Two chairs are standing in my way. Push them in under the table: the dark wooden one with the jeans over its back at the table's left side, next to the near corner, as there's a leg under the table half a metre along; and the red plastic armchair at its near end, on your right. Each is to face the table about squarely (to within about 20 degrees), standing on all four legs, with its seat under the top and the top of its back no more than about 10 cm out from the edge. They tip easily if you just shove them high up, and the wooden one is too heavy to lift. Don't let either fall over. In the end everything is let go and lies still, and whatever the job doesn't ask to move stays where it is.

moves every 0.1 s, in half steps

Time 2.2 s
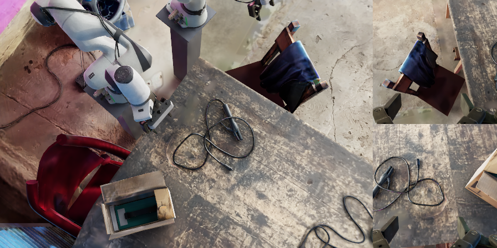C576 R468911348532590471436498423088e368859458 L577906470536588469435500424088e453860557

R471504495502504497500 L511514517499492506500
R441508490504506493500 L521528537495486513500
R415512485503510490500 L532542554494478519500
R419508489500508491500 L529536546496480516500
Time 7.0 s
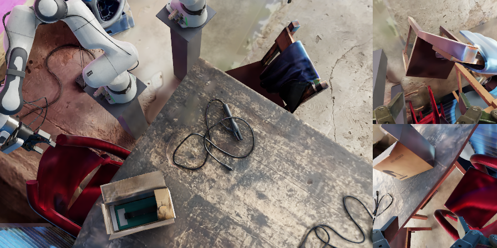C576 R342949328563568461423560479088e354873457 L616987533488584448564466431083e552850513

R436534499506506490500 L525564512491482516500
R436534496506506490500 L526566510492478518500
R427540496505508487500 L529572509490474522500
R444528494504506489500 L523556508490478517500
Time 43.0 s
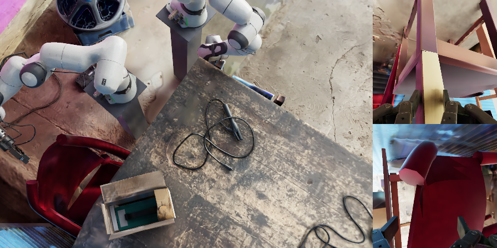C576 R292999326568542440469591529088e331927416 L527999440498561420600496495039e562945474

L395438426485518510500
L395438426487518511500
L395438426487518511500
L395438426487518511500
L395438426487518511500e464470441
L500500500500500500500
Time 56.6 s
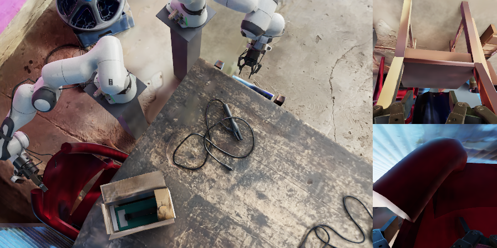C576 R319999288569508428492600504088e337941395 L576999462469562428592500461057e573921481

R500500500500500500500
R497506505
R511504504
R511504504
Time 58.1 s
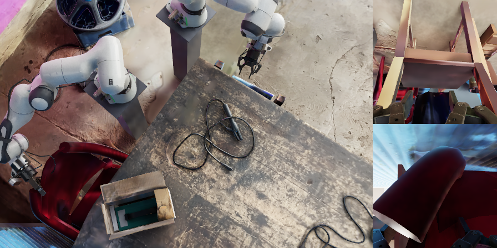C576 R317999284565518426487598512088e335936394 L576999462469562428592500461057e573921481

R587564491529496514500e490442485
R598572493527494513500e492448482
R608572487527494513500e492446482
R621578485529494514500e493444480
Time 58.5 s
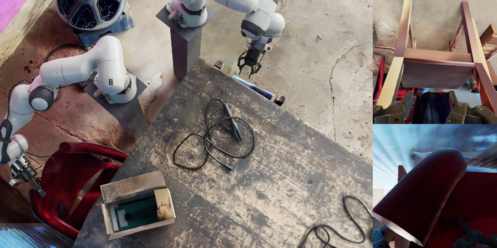C576 R318999282565518426486598512088e335935394 L576999462469562428592500461057e573921481

R623578481529494514500e492444477
R627576486528494511500
R620582494525494509500
R606592506525496509500e500474479
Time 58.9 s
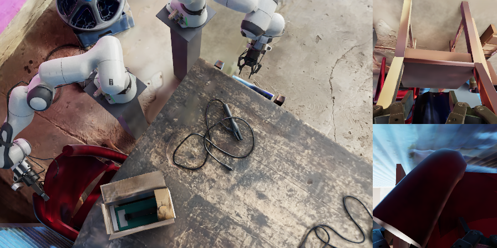C576 R322999278565520427484598513088e335931393 L576999462469562428592500461057e573921481

R603592516525496509500e500472484
R610594513526496507500e499472481
R609590515523496508500e499472481
R611594514525496509500
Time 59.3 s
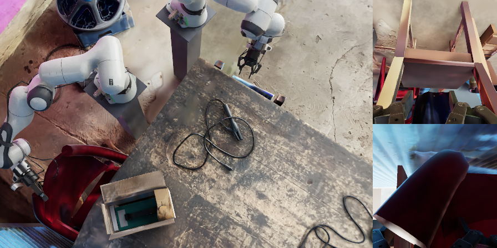C576 R320999278564520426484598513088e335932393 L576999462469562428592500461057e573921481

R612596517526496507500e499470481
R623594513526494507500e500468479
R619586520524490506500e500468479
R617586519524490506500
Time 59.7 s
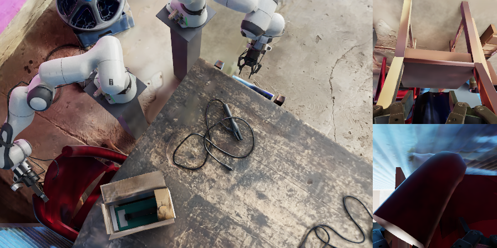C576 R321999276563521425484598514088e335931392 L576999462469562428592500461057e573921481

R614590522524492506500e500472479
R619588520524490506500e501470478
R500500500500500500500
R500500500
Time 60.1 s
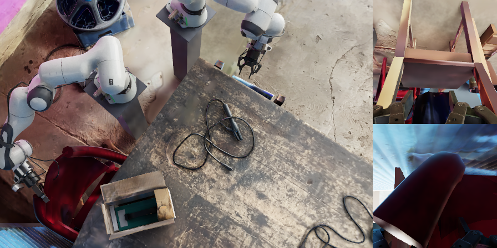C576 R322999276563521425485598514088e335931392 L576999462469562428592500461057e573921481

R484502507
R487504507
R495504504
R497508501e501502503
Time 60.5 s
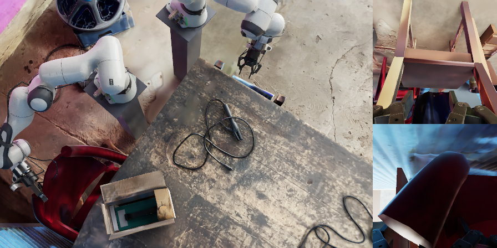C576 R320999276564520426484598513088e335932392 L576999462469562428592500461057e573921481

R497508501
R496508503
R499508502504502500500
R504508497506500501500
R512510495507500499500
R520512493509498500500
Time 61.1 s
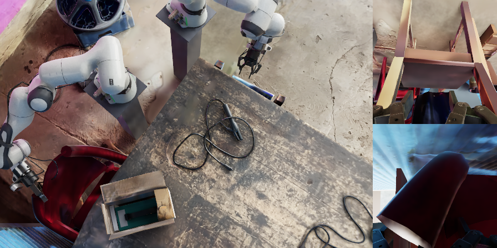C576 R320999276563520425485598514088e335932392 L576999462469562428592500461057e573921481

R531516490509498500500
R541518488511496501500
R551520487510496503500e500474479
R561520486508496502500e500472479
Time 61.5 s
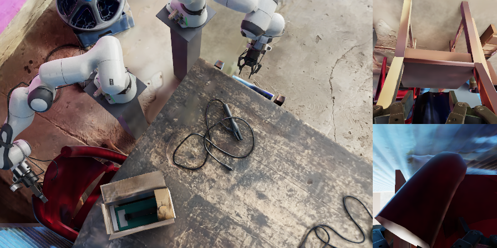C576 R320999275563521425487598516088e335932391 L576999462469562428592500461057e573921481

R571522487507494504500
R578522495507492504500
R587524496506492506500e497464489
R599522491506492506500e496462486
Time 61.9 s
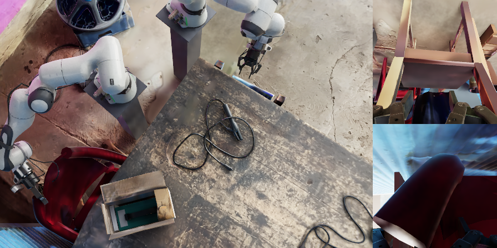C576 R321999273562521424487598517088e335931390 L576999462469562428592500461057e573921481

R599520495506490506500
R597526499506490506500
R596532501507492504500
R594536500506492506500
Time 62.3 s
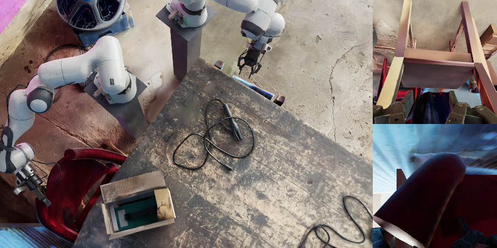C576 R326999271563520425487598516088e335928390 L576999462469562428592500461057e573921481

R596540501508492507500
R598542500509492505500
R603546500509492505500
R605548501509492505500
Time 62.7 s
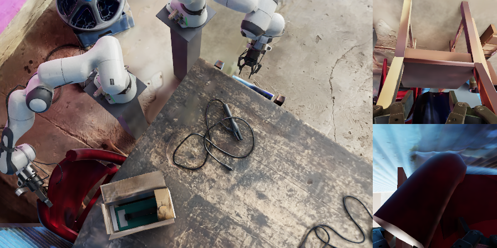C576 R328999270563521425487598516088e335926389 L576999462469562428592500461057e573921481

R605548505509492505500
R614550501507490504500e504484480
R625548496507490504500e506482476
R625552496510490503500e507484474
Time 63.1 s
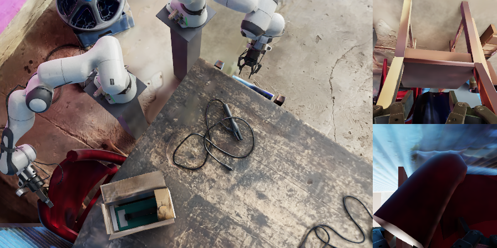C576 R329999269563520425486598515088e334926389 L576999462469562428592500461057e573921481

R634552494510490503500
R500500500500500500500
R500500500
R484504507
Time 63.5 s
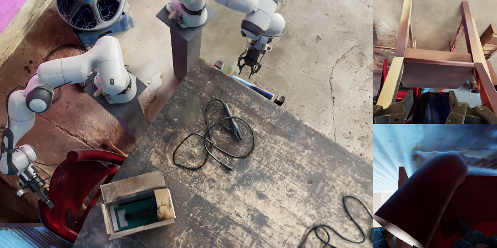C576 R329999269562520424486598515088e335926389 L576999462469562428592500461057e573921481

R490502506
R500496504
R509492500
R514490499
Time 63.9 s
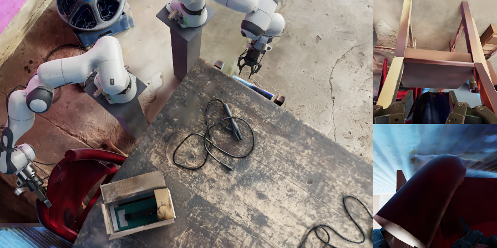C576 R326999270561521424485598515088e335927389 L576999462469562428592500461057e573921481

R516488500
R516488500
R499490513499494497500
R484490528497494496500
R470492543498492495500
R462496552498492495500
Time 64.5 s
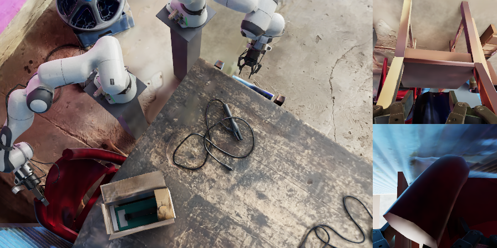C576 R322999272561521423486598515088e335927390 L576999462469562428592500461057e573921481

R463494559499490493500
R466492561499488493500
R457496572500490496500
R448500581499492497500
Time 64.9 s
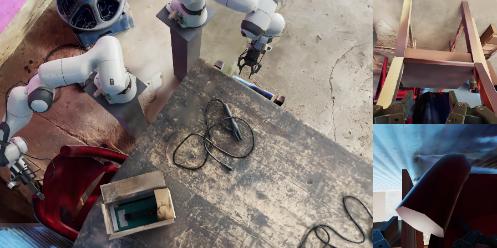C576 R317999280564517425489598514088e335930392 L576999462469562428592500461057e573921481

R450498594498494499500
R455496601497494498500
R468496587
R488494587498494499500
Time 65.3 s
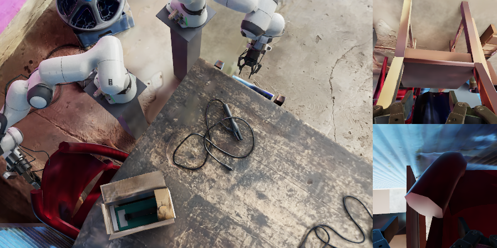C576 R311999292565514426492599512088e334932397 L576999462469562428592500461057e573921481

R504496583498494499500
R517494580497492501500e485478560
R520494564496492503500e487478552
R525488557496494503500
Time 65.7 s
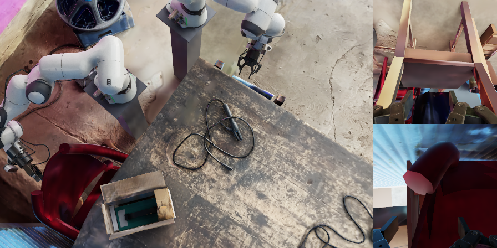C576 R311999301567513427494599512088e333932402 L576999462469562428592500461057e573921481

R527482547496494503500
R530482544496494503500
R529480543497494505500
R525478541497494505500
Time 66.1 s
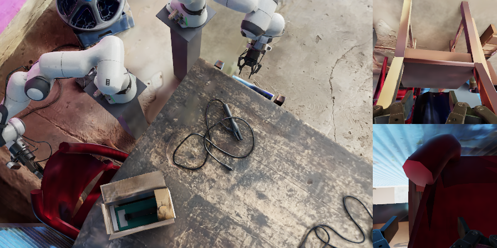C576 R314999305567510426495599510088e332932406 L576999462469562428592500461057e573921481

R522480542499494506500
R521482541499494506500
R521484541499494506500
R522486539501494507500
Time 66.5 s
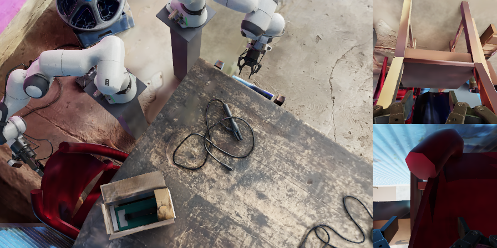C576 R316999307567509426496600508088e332930408 L576999462469562428592500461057e573921481

R519486536501494507500
R515488531501494507500e492470535
R512488527502494508500e494472531
R510488524502496508500
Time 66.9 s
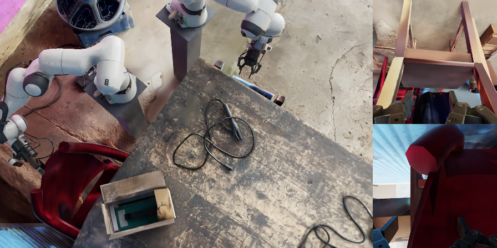C576 R317999309568509427495600508088e331929410 L576999462469562428592500461057e573921481

R507488520502496505500
R507488520502496505500
R508488518
R512490511
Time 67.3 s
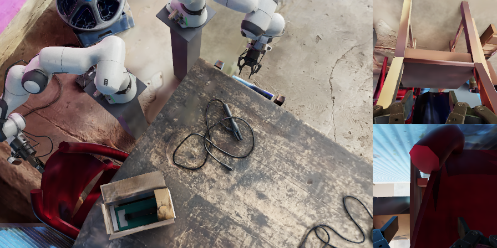C576 R316999311568511428493599508088e331928412 L576999462469562428592500461057e573921481

R516496504
R516500500
R511504497
R504506497
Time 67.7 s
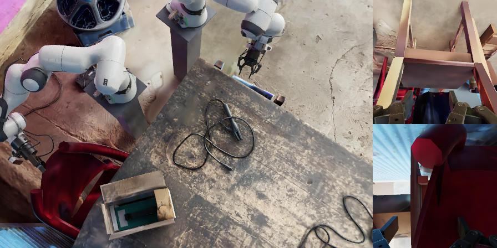C576 R318999311569511429493599509088e330926413 L576999462469562428592500461057e573921481

R498504499
R497504498
R497504498
R497504498
R497504498
R497504498
R497504498
R497504498
R497504498
R497504498
R497504498
R497504498
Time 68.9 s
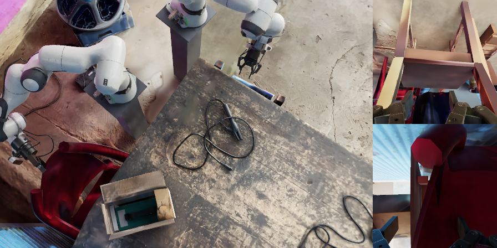C576 R318999311569511428493599509088e331926413 L576999462469562428592500461057e573921481

R498504499
hold
hold
hold
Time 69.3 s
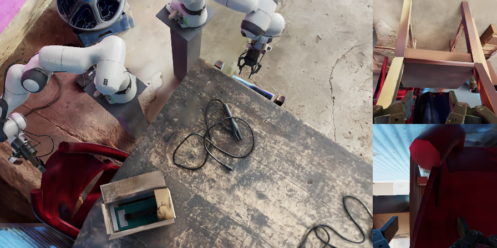C576 R318999311569511428493599509088e331927412 L576999462469562428592500461057e573921481

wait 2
R502496501
R510508499499500497500
R519520495496498495500
R529532489494498494500
R534540484492498493500
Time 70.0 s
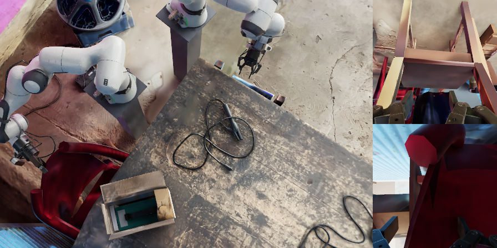C576 R320999310569509429494600507088e331929412 L576999462469562428592500461057e573921481

R533542482492498493500
R535538483492498493500
R535532483492498493500
R541540484492496493500e517552473
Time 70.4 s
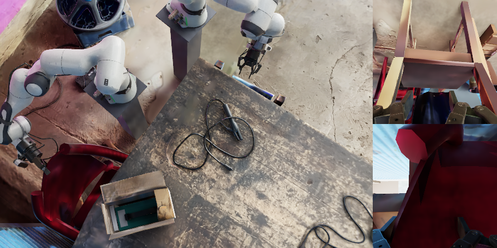C576 R322999309570506429497600505088e332934410 L576999462469562428592500461057e573921481

R553544479492496493500
R565552474494498494500
R577552469496500495500
R590552465497500494500e509526480
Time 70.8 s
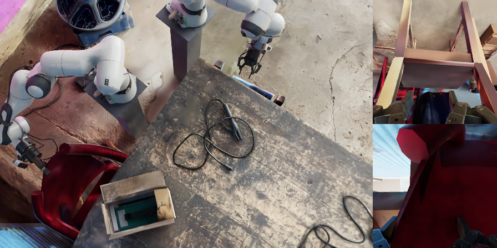C576 R322999309571504430497600503088e333936409 L576999462469562428592500461057e573921481

R601552462496500495500
R608552462496500495500
R614552463497502494500
R622554465497502494500
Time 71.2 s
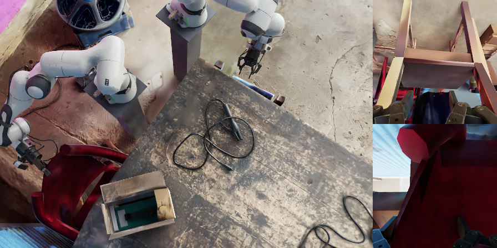C576 R323999307571505430497600503088e333935408 L576999462469562428592500461057e573921481

R627556470497500494500
R624556475497500494500
R629558478494496494500
R626558483494496494500
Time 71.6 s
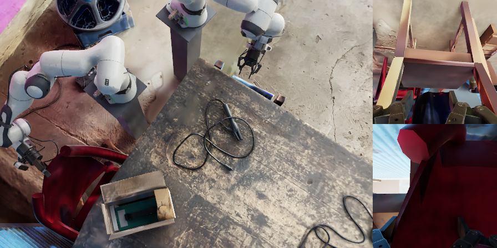C576 R323999306571505429497600504088e332934408 L576999462469562428592500461057e573921481

R632558484494494494500
R630560488494494494500
R627560490494494494500
R626560492494494494500
R632560493494494494500
R631560495494494494500
R628558496494494494500e506518485
R626558499494494494500e506518485
R633558499494492494500
R632558500495490493500
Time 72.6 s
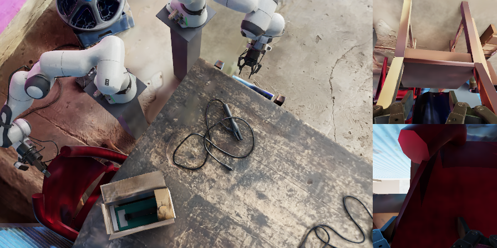C576 R323999306570505429496600504088e332933407 L576999462469562428592500461057e573921481

R629560503495490493500
R627560506495490493500
R633560508495490493500
R632560509495490493500
R629560510495490493500
R628560512495490493500
R626560513495488493500
R635560513497488494500
R632560514497488494500
R630560517497488494500
R627558518497488494500
R626558520497488494500
R626558520497488494500
R630560517497486494500e507522495
R631558516497486494500
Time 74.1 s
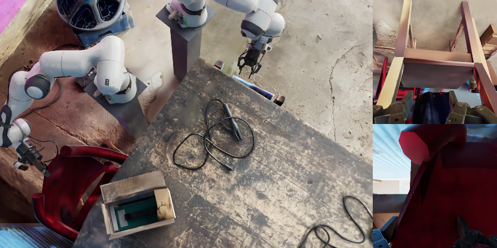C576 R323999306570505429496600503088e332933407 L576999462469562428592500461057e573921481

R637560512495486493500e507522492
R635558509497488494500
R640560507497488494500e507520492
R639558502497488494500e506518490
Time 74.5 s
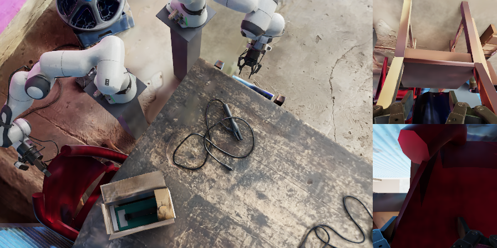C576 R323999306571505429496600503088e332934407 L576999462469562428592500461057e573921481

R642556499497488494500
R653560496498488492500e507518488
R500500500500500500500
R500500500
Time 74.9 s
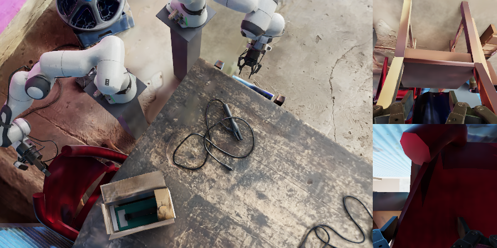C576 R323999307571505430495600502088e332934407 L576999462469562428592500461057e573921481

R505500498
R507500499
R505500498
R504500500
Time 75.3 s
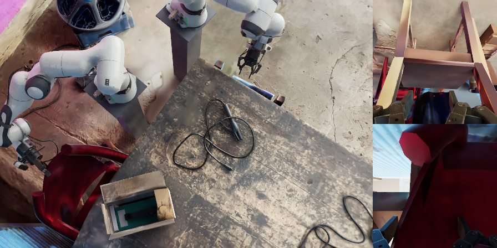C576 R323999307571505430496600502088e332934407 L576999462469562428592500461057e573921481

R504500500
R507494499
R513488498
R518484496
R524480495
R526480494
R527480492
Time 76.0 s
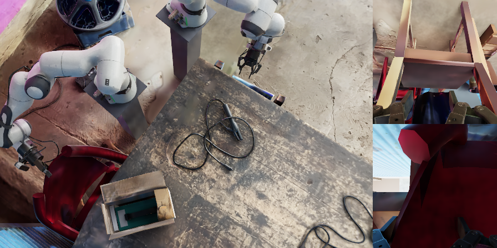C576 R325999305571505430496600503088e332933407 L576999462469562428592500461057e573921481

R534488492498500499500
R540494490497502496500
R548500488497502494500
R554506484495502493500
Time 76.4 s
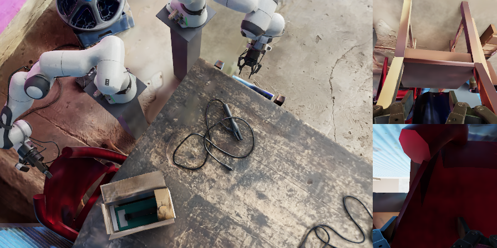C576 R325999304571505430495600503088e332932407 L576999462469562428592500461057e573921481

R564512480493504492500
R570518477492504489500
R576524474491504488500
R584530471492504486500
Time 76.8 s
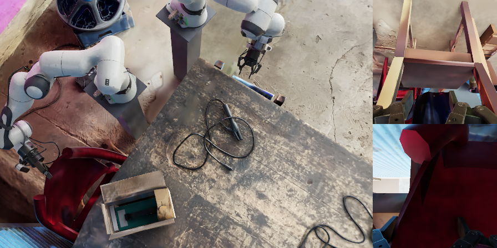C576 R326999303571505430495600502088e332932407 L576999462469562428592500461057e573921481

R590536470490506485500
R595542468489506483500
R601548467489506483500e516548479
R606554465487506482500e519554478
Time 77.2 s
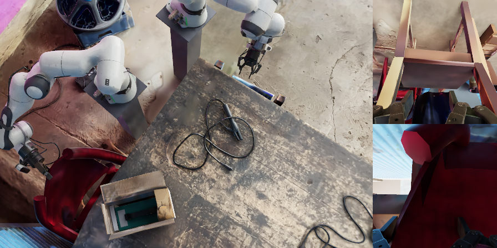C576 R326999302570504429496600501088e332933407 L576999462470562428592500461057e573921481

R612556468489504483500
R624556462489504483500e517548473
R625556460489504483500e517544470
R633556457490504481500e516544468
